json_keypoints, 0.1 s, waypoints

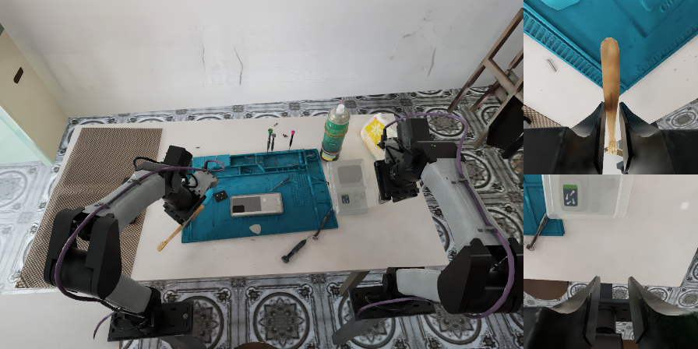R 227 -323 161, 32 1 -95, 4 -100 0, 33. L 247 229 71, 14 -17 -98, -71 -71 2, 15. Camera -172 34 906, 56 -3 -83, -8 -100 -1
{"right": {"points": [188.3, -324.0, 274.3, 226.2, -296.6, 160.7, 228.1, -349.1, 160.8]}, "left": {"points": [231.1, 248.9, 188.5, 234.9, 216.3, 71.8, 259.7, 241.2, 70.9]}}

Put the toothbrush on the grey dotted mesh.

{"right": {"points": [187.4, -323.8, 274.5, 225.3, -296.1, 160.9, 227.0, -349.4, 160.9]}, "left": {"points": [218.6, 349.9, 193.5, 245.4, 335.3, 77.0, 247.8, 355.1, 76.8]}}
